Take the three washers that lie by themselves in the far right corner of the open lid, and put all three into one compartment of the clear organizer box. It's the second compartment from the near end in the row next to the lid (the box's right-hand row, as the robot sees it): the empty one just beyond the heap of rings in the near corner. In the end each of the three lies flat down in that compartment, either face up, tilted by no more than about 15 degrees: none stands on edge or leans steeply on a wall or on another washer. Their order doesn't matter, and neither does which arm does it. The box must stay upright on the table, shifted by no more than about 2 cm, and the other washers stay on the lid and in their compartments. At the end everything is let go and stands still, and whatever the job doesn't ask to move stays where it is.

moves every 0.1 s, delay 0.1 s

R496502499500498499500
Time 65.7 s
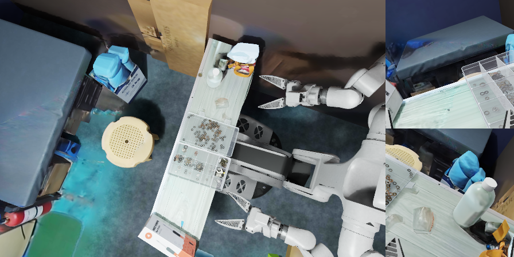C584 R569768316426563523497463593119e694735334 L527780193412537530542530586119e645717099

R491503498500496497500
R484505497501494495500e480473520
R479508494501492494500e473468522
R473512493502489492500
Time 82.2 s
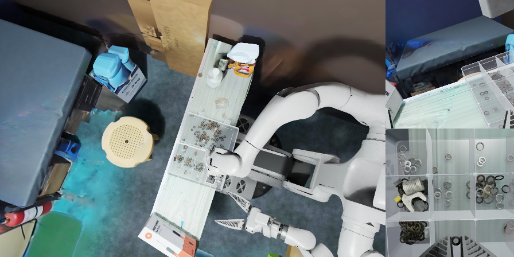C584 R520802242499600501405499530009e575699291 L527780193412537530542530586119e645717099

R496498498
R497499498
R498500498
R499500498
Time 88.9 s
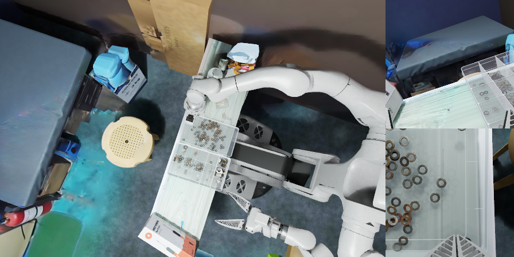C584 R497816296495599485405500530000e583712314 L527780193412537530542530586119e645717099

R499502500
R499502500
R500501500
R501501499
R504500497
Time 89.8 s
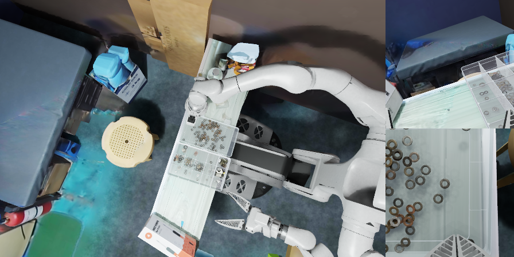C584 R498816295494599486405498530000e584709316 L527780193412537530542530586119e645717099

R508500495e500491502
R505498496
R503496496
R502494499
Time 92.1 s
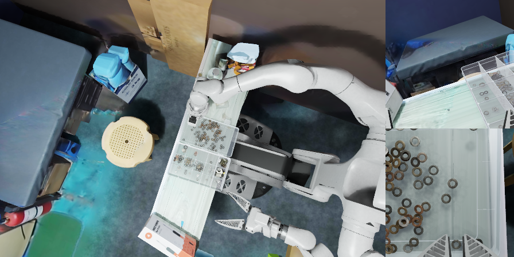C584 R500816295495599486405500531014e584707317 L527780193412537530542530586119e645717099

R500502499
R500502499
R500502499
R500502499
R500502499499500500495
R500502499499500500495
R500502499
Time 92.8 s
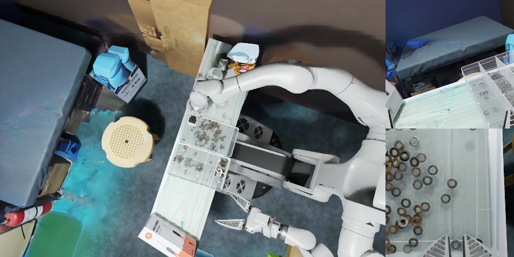C584 R500817295495599485405500531012e584708317 L527780193412537530542530586119e645717099

R499501499
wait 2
R499499500
R499497500
R500493500
R500490501
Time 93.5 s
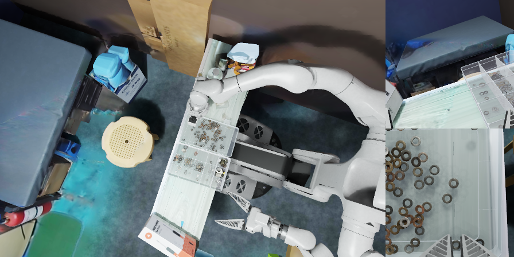C584 R501816294495599485405500531009e584708317 L527780193412537530542530586119e645717099

R499487503
R499486503
R499487502
R499489502
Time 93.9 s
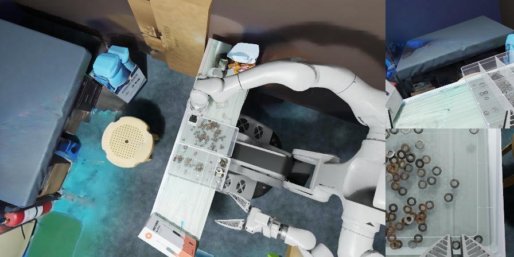C584 R501813295495599485405500531009e584705318 L527780193412537530542530586119e645717099

R500493501
R500496501
R499497501
R499497501
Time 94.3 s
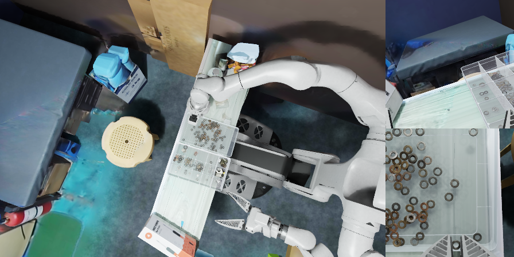C584 R501811295495599485405500531009e585704318 L527780193412537530542530586119e645717099

R499497501
R499497501
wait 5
R502495494
R504491489501500500500
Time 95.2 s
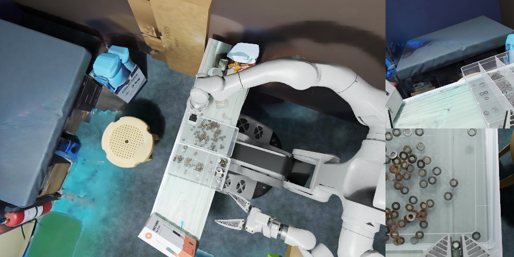C584 R501811295495599485405500531009e585704319 L527780193412537530542530586119e645717099

R506484481502499500500
R508479475503499500500
R511477463503499500500
R515477456504499500500
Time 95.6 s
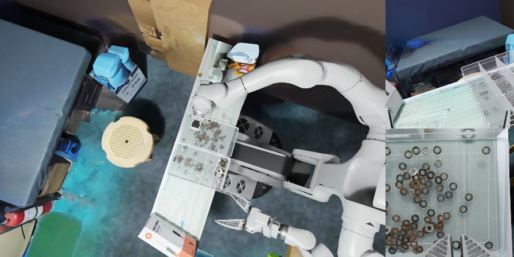C584 R505805288496599487405500531009e584697318 L527780193412537530542530586119e645717099

R519485448505499499500
R521491444506499498500
R522498443507498498500
R522501443507498499500
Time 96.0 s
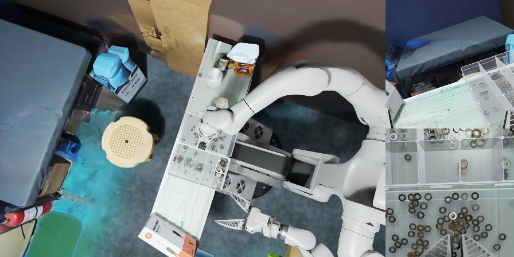C584 R511800270498600493405501531009e581690311 L527780193412537530542530586119e645717099

R520504450505499499500e489509467
R518506457503499499500e492512473
R514510470
R512508475
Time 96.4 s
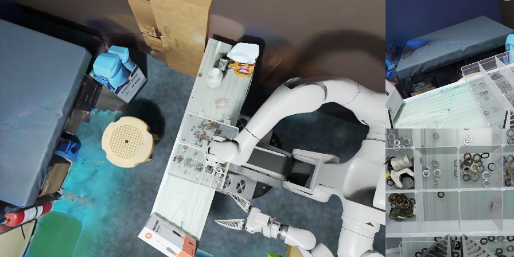C584 R519800250499600500405500530009e577692297 L527780193412537530542530586119e645717099

R507506484
R505504490
R502503494
R501502496e500497498
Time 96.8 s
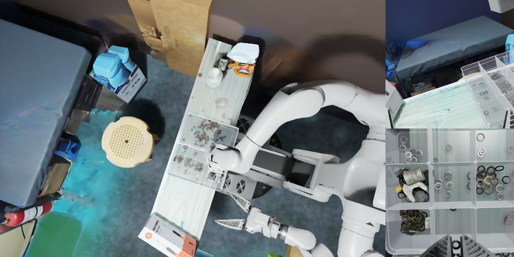C584 R521802245500600500405500530009e576694294 L527780193412537530542530586119e645717099

R501501497e500496499
R498500499
R498500499
R498501499
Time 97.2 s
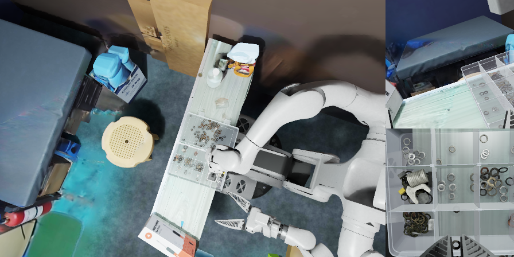C584 R522802244500600500405500530009e576693293 L527780193412537530542530586119e645717099

hold
hold
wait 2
R500504500
R500508500
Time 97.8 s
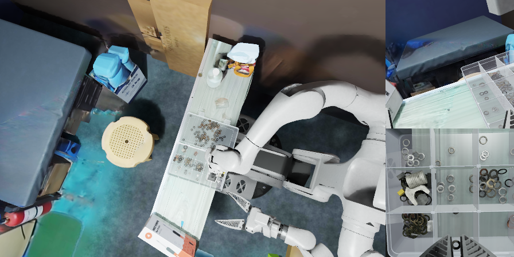C584 R522802244500600500405500530009e576693293 L527780193412537530542530586119e645717099

R501515501
R502519502
R502519503
R502516504
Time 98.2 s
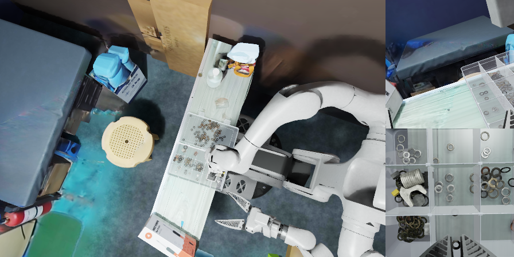C584 R522807244500600500405500530009e575696293 L527780193412537530542530586119e645717099

R501511503
R501507502
R501504501500499500506e500496501
R500502502500499500506e500495500
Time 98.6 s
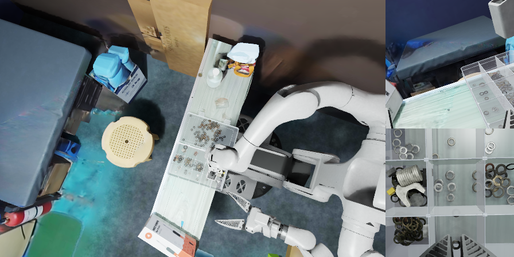C584 R522811245500600500405500530009e575698294 L527780193412537530542530586119e645717099

R499498499500500500505
hold
hold
hold
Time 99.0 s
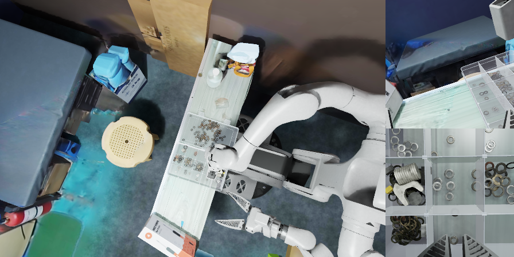C584 R522811245500600500404500529014e575697294 L527780193412537530542530586119e645717099

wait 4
R500493499
R500485498
R498473497
R496464496
R486471516497500502500
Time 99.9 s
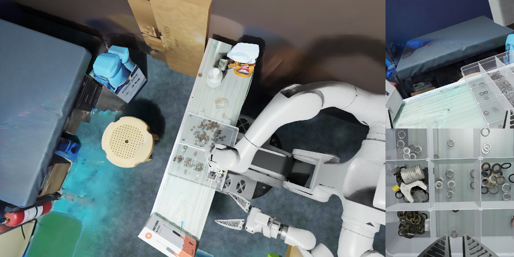C584 R522804245501600500405501530014e576693294 L527780193412537530542530586119e645717099

R477481535495500503500
R470493553495500503500
R468499558494500503500
R467503560494501504500
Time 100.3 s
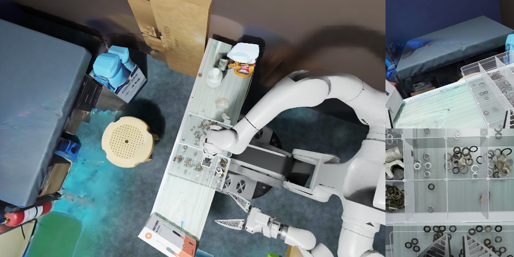C584 R516798256499600495405500530014e578689303 L527780193412537530542530586119e645717099

R468504561494501503500
R472512557495500502500
R473517555495500502500
R481525544e502536507
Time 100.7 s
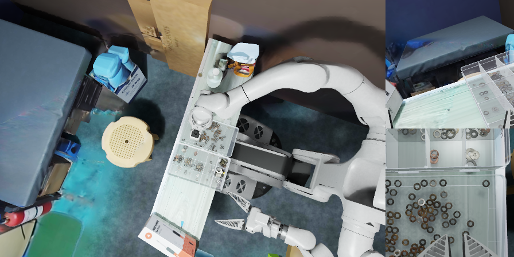C584 R502799279494599488405498531014e583693314 L527780193412537530542530586119e645717099

R485531536
R491528521
R493523515
R497515508
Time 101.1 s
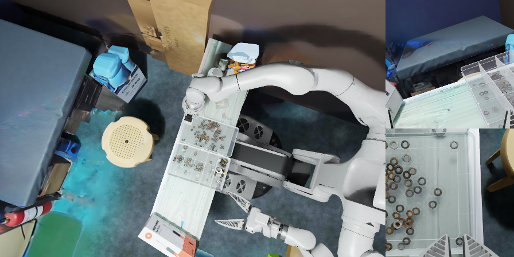C584 R495808295493599485405498532014e582706314 L527780193412537530542530586119e645717099

R500511504
R502506501
R502504501
R502504501
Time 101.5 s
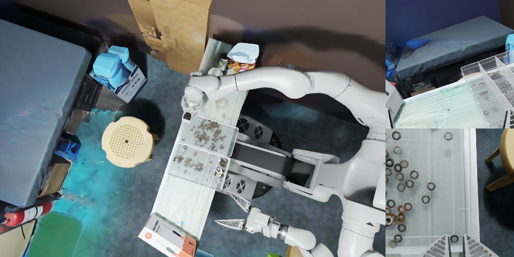C584 R494810297493599484405498532014e582710313 L527780193412537530542530586119e645717099

R501503501
R501503501
R501504501
R501503500
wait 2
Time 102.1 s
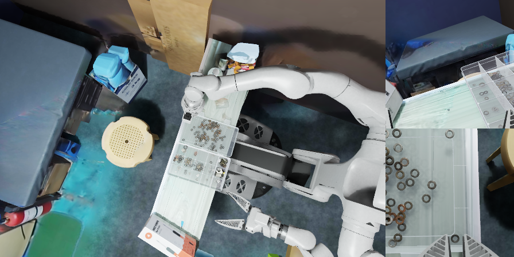C584 R494811297493599485405498531014e582710313 L527780193412537530542530586119e645717099

hold
R500502500500500500486
R500504500501500500486
R500507499
R500510500
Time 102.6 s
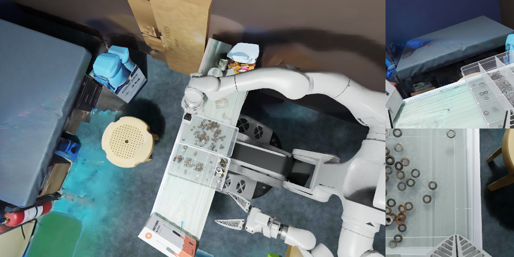C584 R494812296494599485405498530000e582711312 L527780193412537530542530586119e645717099

R500509502
R499507502
R499505501
R500505500
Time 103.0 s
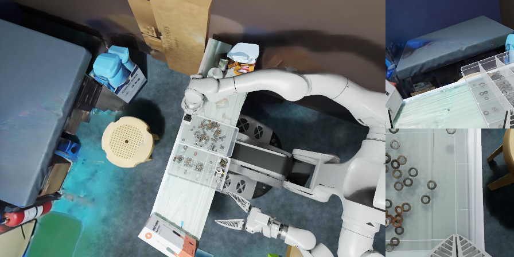C584 R494815296494599485405499531000e582713311 L527780193412537530542530586119e645717099

R499504501
R499503501
R499502501
hold
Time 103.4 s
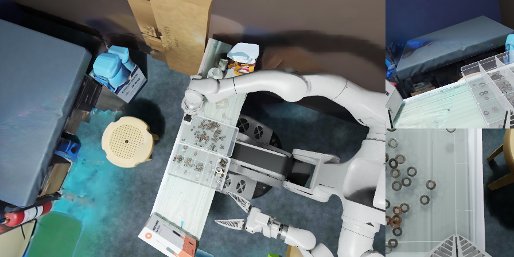C584 R494816296494599485405498531000e582714311 L527780193412537530542530586119e645717099

R501501500
hold
R503500499
R505500499
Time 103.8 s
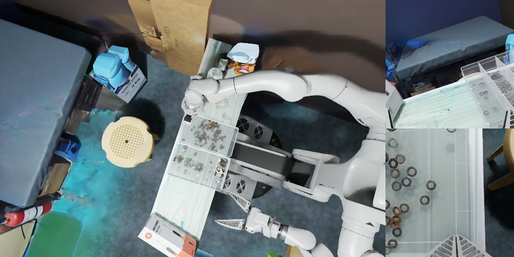C584 R494816296493599486405498530000e582713311 L527780193412537530542530586119e645717099

R507500498499500499500
R508500498
R507500498
R505501498e499494500
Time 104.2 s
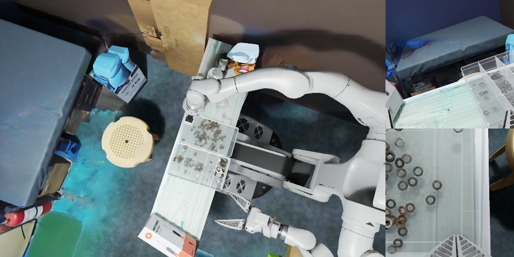C584 R496816295493599485404498529000e582711313 L527780193412537530542530586119e645717099

R504499499e498494498
R502496500
R501494500e498497497
R500493501
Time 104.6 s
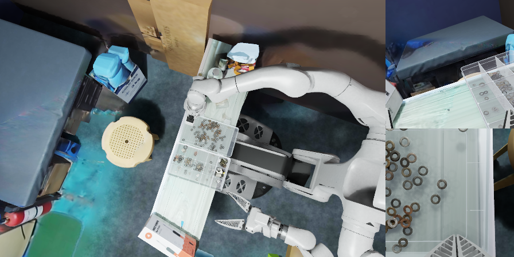C584 R497816295494599485404499530000e583710314 L527780193412537530542530586119e645717099

R498494502500501499515
R498496502500501499515e498499495
R498499500500500500513
R499499498
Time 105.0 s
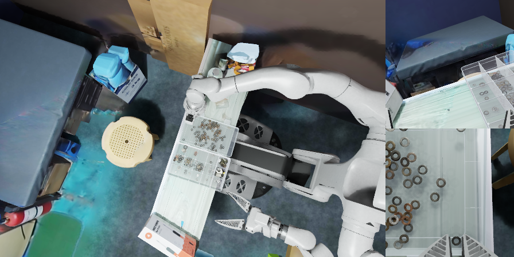C584 R497815296496599485405500530013e582709313 L527780193412537530542530586119e645717099

R497497499
R498498499
R498498499
R498498500
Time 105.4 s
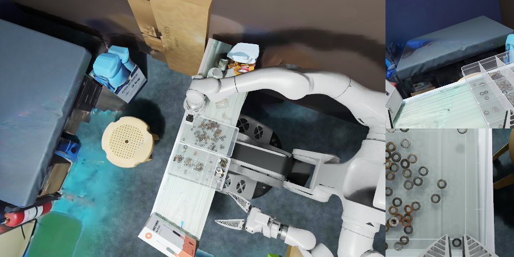C584 R497815296495599485405500530013e582709313 L527780193412537530542530586119e645717099

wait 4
R500501500
R500503500
R500504499499501500500
R501505499
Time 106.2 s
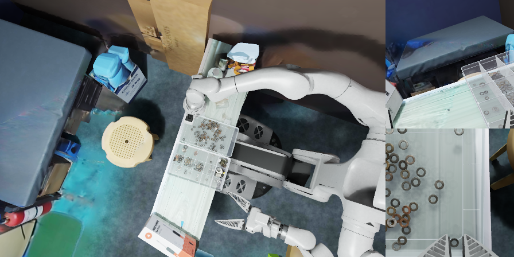C584 R497814296495599485405499530013e582709313 L527780193412537530542530586119e645717099

R502506499
R501506499
R501506499
R501505499
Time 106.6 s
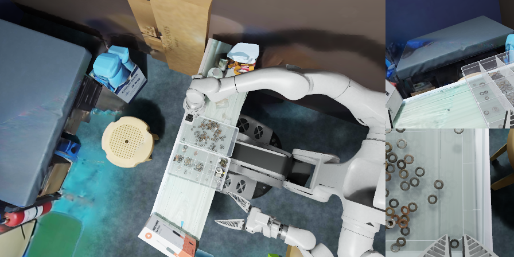C584 R497816296495599485405500531013e582710313 L527780193412537530542530586119e645717099

R501504498
R501504498
R501504498
R501502499
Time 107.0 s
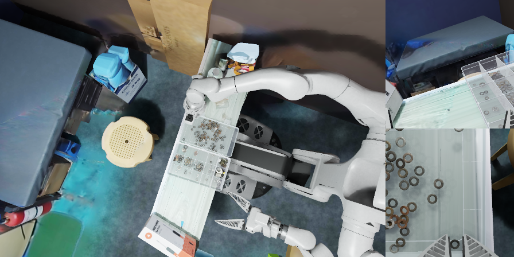C584 R497816296495599485405500531013e582710313 L527780193412537530542530586119e645717099

R500502499500500500496
R500502499
R501502499
R501502499
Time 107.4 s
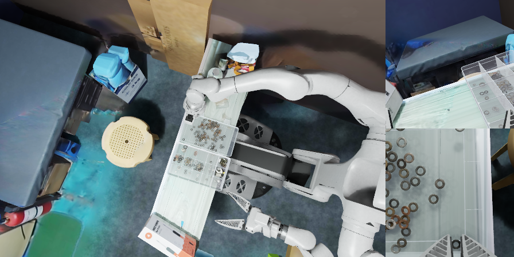C584 R497817296495599485405500531009e582710313 L527780193412537530542530586119e645717099

R500502499
R500502499
R501500500
R501498500
R501494500
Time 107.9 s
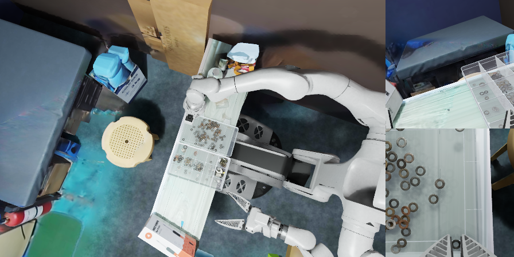C584 R497817296495599485405499531009e582710313 L527780193412537530542530586119e645717099

R501491501
R501488503
R501487503
R501488503
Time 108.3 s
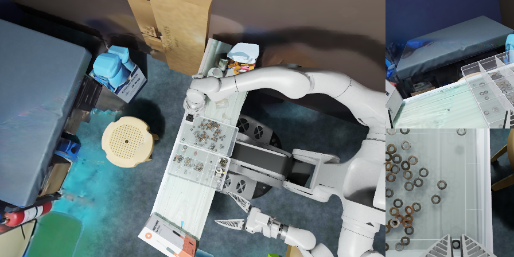C584 R497814296495599485405500530009e582708314 L527780193412537530542530586119e645717099

R501490503
R501494502
R501497502
R501498502
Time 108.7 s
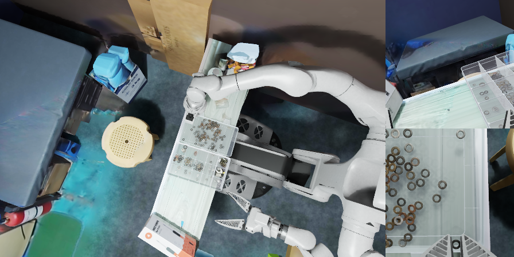C584 R497811296494599485405499530009e583706315 L527780193412537530542530586119e645717099

R501498502
hold
hold
hold
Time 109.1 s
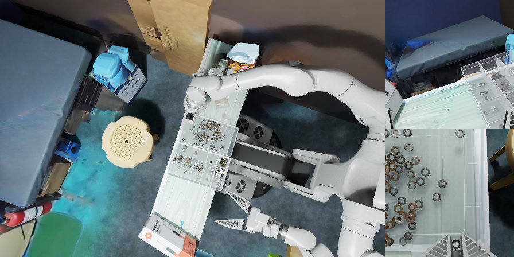C584 R497811297495599485405500531009e583705315 L527780193412537530542530586119e645717099

R502495494
R505491488501500500500
R507483480502500500500
R509478474503500500500
R512476463504499500500
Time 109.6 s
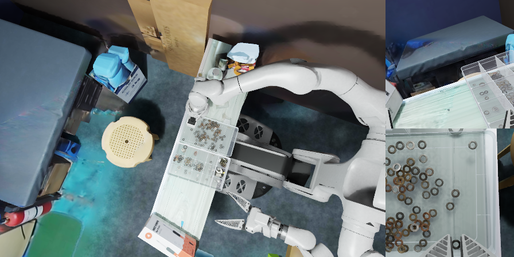C584 R501807291496599486405500531009e583700315 L527780193412537530542530586119e645717099

R516477454504499499500
R520484444505499499500
R522491441506499499500
R525497440507498499500
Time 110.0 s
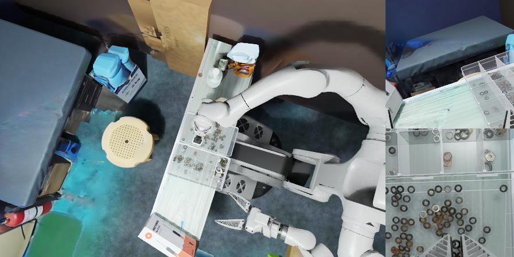C584 R508800272498600492405500532009e581691309 L527780193412537530542530586119e645717099

R524500441507498499500
R521503448505498499500e490509467
R518505455502498499500e492513473
R515510469
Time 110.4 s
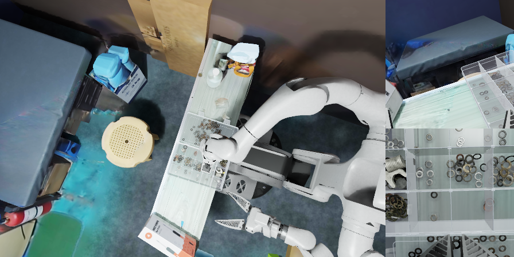C584 R516799252499600499405500530009e577689297 L527780193412537530542530586119e645717099

R512509473
R508507482
R504505489
R501502495
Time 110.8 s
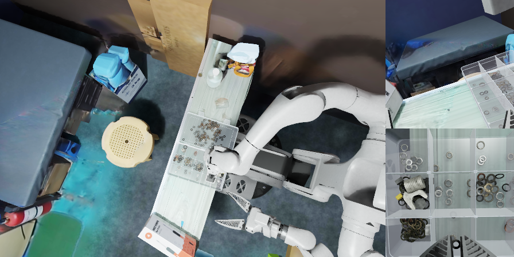C584 R521802243500600500404500530009e575692291 L527780193412537530542530586119e645717099

R501501496
R500501497
R500501497
R500501497
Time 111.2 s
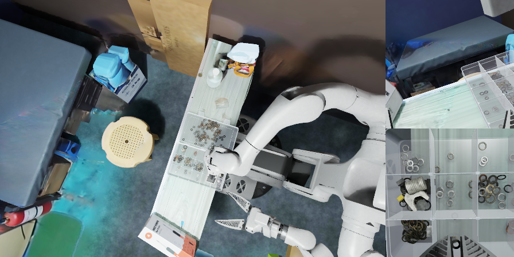C584 R521802242500600500404500530009e575693291 L527780193412537530542530586119e645717099

R500501498
hold
hold
hold
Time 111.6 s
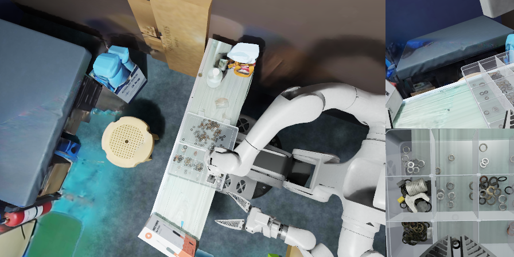C584 R521802242500600499404500529009e575693291 L527780193412537530542530586119e645717099

R500504500
R500507501
R500513501
R499518502
R500519502
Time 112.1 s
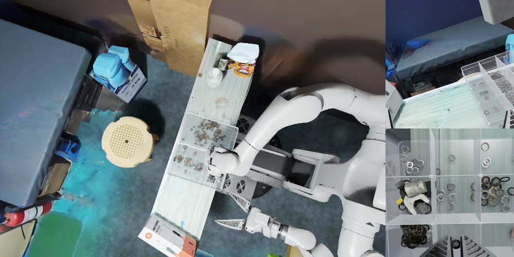C584 R521805241500600499405500530009e575695291 L527780193412537530542530586119e645717099

R499517503
R499512503
R498508503
R498504503501500501506
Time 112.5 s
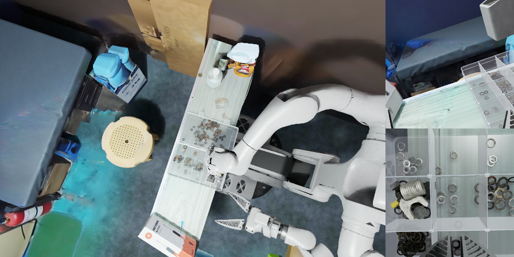C584 R522811241500600499405501530009e575699291 L527780193412537530542530586119e645717099

R497502503501500501506
R499501503501500500505
R500501502
R500501503
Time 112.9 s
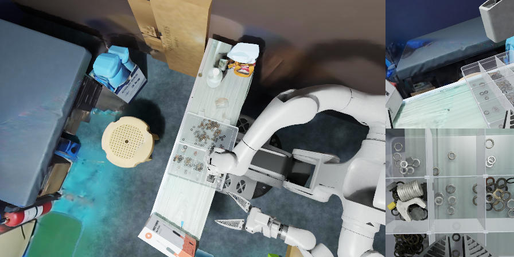C584 R521811241500600499405500530014e575699290 L527780193412537530542530586119e645717099

R500501503
R500501502
hold
hold
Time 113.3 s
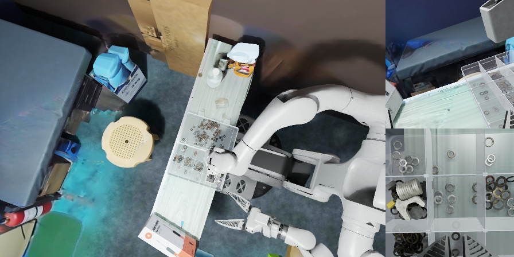C584 R521811241500600500405500530014e575699290 L527780193412537530542530586119e645717099

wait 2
R500494501
R500488501
R499477500
R498469499
R498463499
R500461501
